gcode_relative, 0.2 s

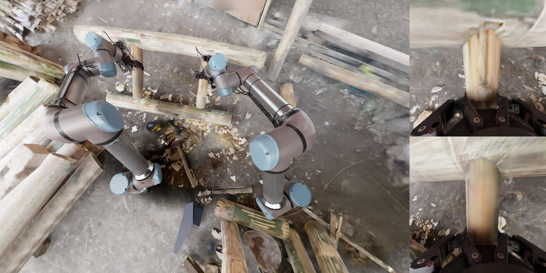R 685 62 168, 35 28 -89, 4 -96 -28, 65. L 758 514 171, 29 -22 -93, -24 -96 15, 66. Camera 82 7 969, 25 3 -97, 5 -100 -2

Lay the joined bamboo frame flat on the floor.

T1 G91 G1 X5.1 Y2.0 Z-9.7 A0.4 B2.5 C-0.3 S24.4
T2 G91 G1 X5.8 Y2.4 Z-9.7 A0.1 B2.4 C0.2 S25.2
